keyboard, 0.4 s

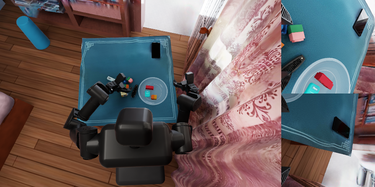R 292 1139 511, -24 60 76, 95 0 30, 94. L -100 1177 477, 55 71 44, 59 4 -80, 87. Camera 1259, 0 95 32, 100 1 0

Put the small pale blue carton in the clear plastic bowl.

L> a51 f2 w24 i2 q10 l2 x1
